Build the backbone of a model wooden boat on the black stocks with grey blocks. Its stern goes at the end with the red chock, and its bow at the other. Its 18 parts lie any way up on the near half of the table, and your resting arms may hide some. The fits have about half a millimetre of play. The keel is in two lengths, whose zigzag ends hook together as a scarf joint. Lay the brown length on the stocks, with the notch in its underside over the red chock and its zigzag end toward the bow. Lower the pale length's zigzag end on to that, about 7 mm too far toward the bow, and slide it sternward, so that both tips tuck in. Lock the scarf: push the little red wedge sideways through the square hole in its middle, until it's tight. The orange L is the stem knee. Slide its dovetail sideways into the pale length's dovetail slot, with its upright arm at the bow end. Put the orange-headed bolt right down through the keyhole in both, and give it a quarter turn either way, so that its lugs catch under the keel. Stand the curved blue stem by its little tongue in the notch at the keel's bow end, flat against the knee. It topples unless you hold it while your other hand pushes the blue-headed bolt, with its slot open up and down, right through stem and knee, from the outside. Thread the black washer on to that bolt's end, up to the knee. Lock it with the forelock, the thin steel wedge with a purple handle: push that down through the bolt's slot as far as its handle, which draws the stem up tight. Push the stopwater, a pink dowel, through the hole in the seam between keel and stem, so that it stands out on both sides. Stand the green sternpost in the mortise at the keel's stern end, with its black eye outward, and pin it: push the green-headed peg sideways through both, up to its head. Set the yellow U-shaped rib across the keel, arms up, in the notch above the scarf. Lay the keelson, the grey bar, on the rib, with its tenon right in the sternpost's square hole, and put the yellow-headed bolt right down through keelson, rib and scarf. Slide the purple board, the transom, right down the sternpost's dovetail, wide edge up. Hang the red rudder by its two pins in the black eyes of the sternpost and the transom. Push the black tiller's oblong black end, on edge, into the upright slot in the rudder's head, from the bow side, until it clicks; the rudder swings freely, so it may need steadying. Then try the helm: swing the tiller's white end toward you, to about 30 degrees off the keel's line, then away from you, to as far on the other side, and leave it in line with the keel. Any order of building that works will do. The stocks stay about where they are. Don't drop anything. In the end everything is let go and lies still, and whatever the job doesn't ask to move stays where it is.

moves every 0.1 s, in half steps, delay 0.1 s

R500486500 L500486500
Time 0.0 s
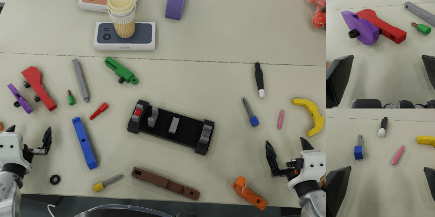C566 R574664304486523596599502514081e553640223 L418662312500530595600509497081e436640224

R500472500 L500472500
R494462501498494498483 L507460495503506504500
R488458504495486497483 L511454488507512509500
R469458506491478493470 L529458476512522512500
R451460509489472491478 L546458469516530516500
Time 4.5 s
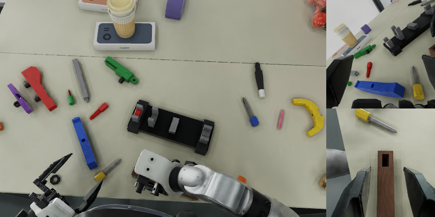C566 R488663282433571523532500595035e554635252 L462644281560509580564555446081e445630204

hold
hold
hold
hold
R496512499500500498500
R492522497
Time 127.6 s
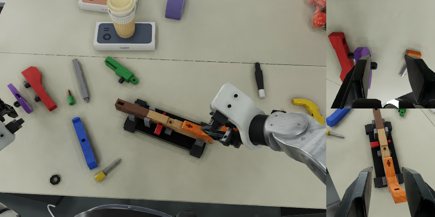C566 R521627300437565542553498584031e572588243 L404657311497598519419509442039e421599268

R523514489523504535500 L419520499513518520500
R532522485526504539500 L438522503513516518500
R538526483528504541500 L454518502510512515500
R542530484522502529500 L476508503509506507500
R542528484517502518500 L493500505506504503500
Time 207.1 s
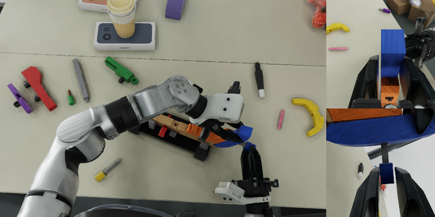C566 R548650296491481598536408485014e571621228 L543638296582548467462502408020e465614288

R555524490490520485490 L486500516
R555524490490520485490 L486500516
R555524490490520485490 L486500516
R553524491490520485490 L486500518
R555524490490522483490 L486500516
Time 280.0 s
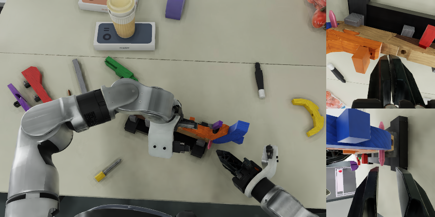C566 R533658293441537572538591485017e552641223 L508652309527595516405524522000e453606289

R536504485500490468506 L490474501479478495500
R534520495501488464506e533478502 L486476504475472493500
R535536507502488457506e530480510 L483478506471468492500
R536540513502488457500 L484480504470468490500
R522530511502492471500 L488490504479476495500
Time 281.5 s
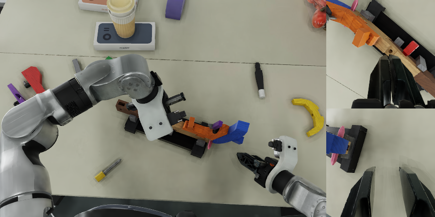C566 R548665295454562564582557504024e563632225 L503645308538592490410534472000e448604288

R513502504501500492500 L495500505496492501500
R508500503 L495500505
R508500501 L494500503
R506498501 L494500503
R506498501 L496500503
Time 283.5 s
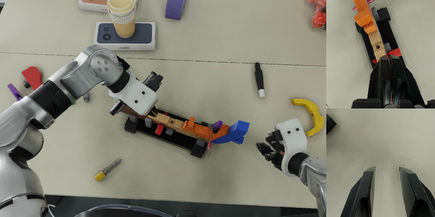C566 R562664303469572562592505540024e571622232 L495642310559577474439520423000e440607285

R525498517507472461500 L487494506468468486500
R525496517507470461500 L485496506468466488500
R522498515505470461500 L485492508470466488500
R522500513503472461500 L485492508470466488500
R522498513502472459500 L487490508470468486500
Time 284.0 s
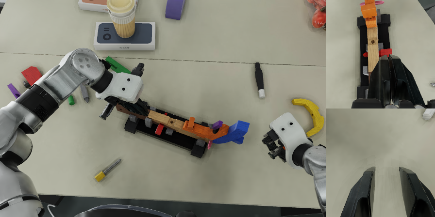C566 R565664306475576560578480559024e572618235 L491642310571565472461503408000e436607282

R524498513502472459500 L485490508470468486500
R524498511500470460500 L485490508470468488500
R524500511498470460500 L483492510468466488500
R525500509498472458500 L483492508468468488500
R525502507496474458500 L481492509470468488500
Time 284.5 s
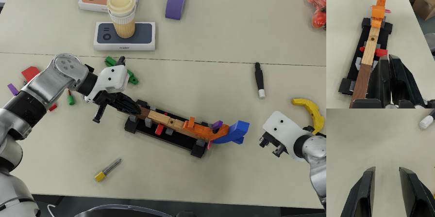C566 R569663309484582555555461574024e573615239 L487640311582552476483482403000e432608280

R525502507496474458500 L479492511470466488500
R527500506494474458500 L479492509472468490500
R529500504494474458500 L481492509472470490500
R531500504492474457500 L483492508477476491500
R531502504490474457500 L485494506481480493500
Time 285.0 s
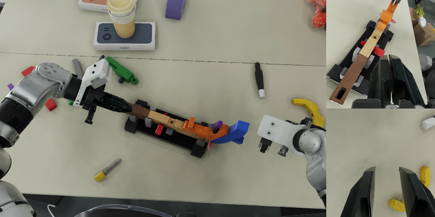C566 R572663310495586551529453583024e573612241 L483639312589542485501464407000e428608277

R533500504490476455500 L489496506489486495500
R535502501490478455500 L491500505494490499500
R535500501490480455500 L495500505496494499500
R536496501488480455500 L495502505496494501500
R540492500488480455500 L493502505496494501500
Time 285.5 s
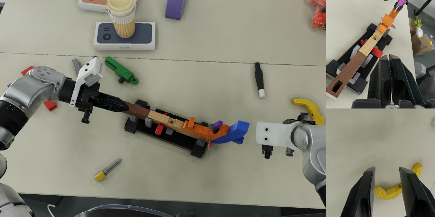C566 R578664310514589544496456590024e573611245 L481638313592538489507457410000e427608275

R542492498488480455500 L493502505496494501500
R550488493486482454500 L495502505498494500500
R553482493486484454500 L494502503
R552480493486486454500 L496502503
R550482495486486454500
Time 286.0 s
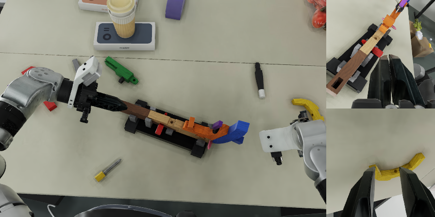C566 R586662309534586538471472591024e572609247 L481638313592538490509455411000e427608275

R536486499491492467500
R533490502491492467500
R531494502491492467500
R525494505494494473500
R523496505494496475500
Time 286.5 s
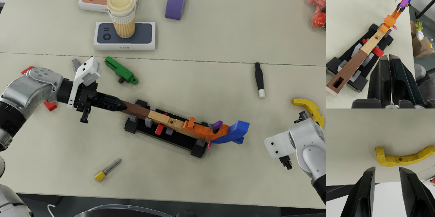C566 R591661308549580534459487590024e572609248 L481638313592538491510455411000e427608275

R521498509494496475500
R519496509497496476500
R519496507497498480500
R517494506500498484500
R513496508500498488500
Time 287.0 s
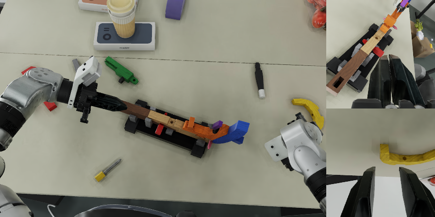C566 R592663308557575533455496589024e571610250 L481638313592538491510455411000e427608275

R513494508500500488500
R509496509501500490500
R509494509501500490500
R511492509501500490500
R511492509501500490500
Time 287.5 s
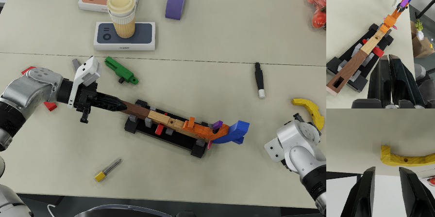C566 R593664309560573532454499589024e570612251 L481638313592538491510455411000e427608275

R509492507501500492500
R509492507501500494500
R507490507503500494500
R507490507503500494500
R505492505
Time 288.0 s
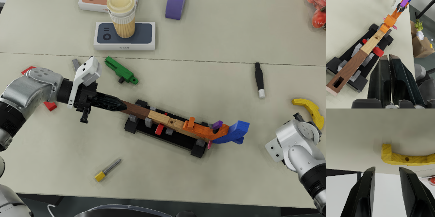C566 R594663309563571532454501589024e570612252 L481638313592538491510455411000e427608275

R503496504
hold
hold
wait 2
R505508503
R509516505
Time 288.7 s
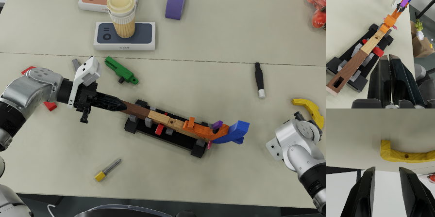C566 R595663310564570532454501589024e569612252 L481638313592538491510455411000e427608275

R511520507
R513520504
R510514501
R508514501
R506514501
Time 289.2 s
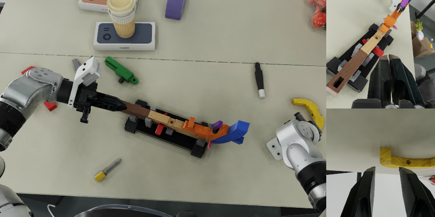C566 R597666311564570533454500589024e568614254 L481638313592538491510455411000e427608275

R506516501
R508516501
R508518501
R506514499
R504510499
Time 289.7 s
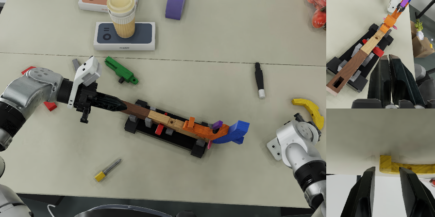C566 R598669312564570532454500589024e567616255 L481638313592538491510455411000e427608275

R502506500
R502506498
R502504498
R500502498500500500481
R500502498500500500481
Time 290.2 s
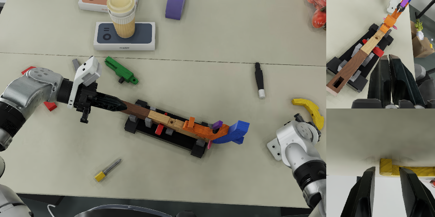C566 R598670312564570532454500589015e567616255 L481638313592538491510455411000e427608275

R500502498500500500490
R502502498498500500493
R502502498498500500493
R500502498498500500493
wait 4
R496488499
R496474499
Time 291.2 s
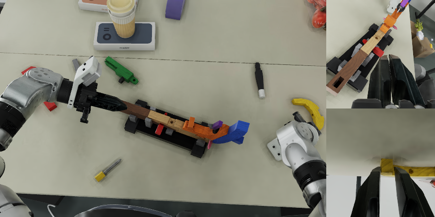C566 R598670311564570532454501589013e567615255 L481638313592538491510455411000e427608275

R490458499501502508490
R484450504504504518490
R469438510504508530490
R454432514505510538490
R434426519506512544490
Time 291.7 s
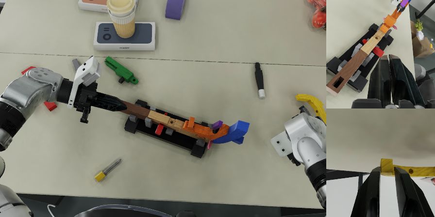C566 R595659312556577530457496590013e569609254 L481638313592538491510455411000e427608275

R424426519507512548490
R414428518505512550490
R409428515505514550490
R407434511505514548490
R402438509507514548490
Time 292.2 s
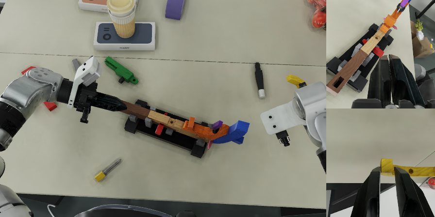C566 R578645315532591527470483594013e569603256 L481638313592538491510455411000e427608275

R406446505506512544490
R409450502506512542490
R424458502505510536490
R423460500507510535490e497476506
R419462497507510535490e497474505
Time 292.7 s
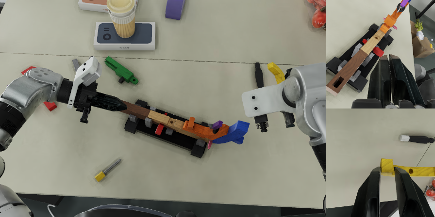C566 R561635315509596528483474595013e568601259 L481638314592538491510455411000e427608275

R422470493503510534490
R420480489501510534490
R416476489503510536490
R418470491505510536490
R416472489505510536490e495482507
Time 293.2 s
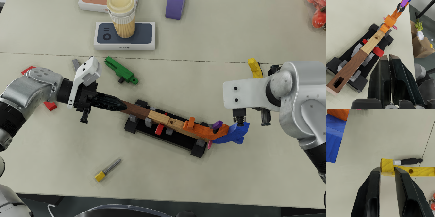C566 R544631313489595529497470595013e567599260 L481638313592538491510455411000e427608275

R415476485505510536490e495482507
R419484481500510532490
R418498479498510533490
R417492481503510534490
R421492481505510534490
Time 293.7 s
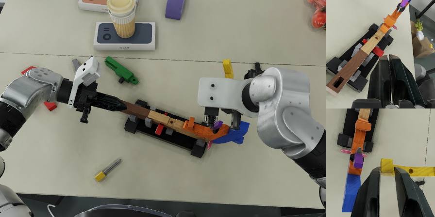C566 R527629310470590532510470595013e564600263 L481638314592538491510455411000e427608275

R422500478505510534490
R422508478505512534490
R429510480504512532490
R437518482506512529490
R449528485506512527490
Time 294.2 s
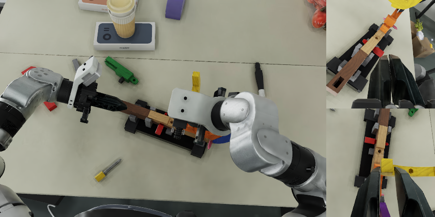C566 R509632305452580535523473593013e559610267 L481638314592538491510455411000e427608275

R458530488505510524490
R473524498508510517490
R484520502508508513490
R490520501506506511490e501528482
R490514503505504509490e504518483
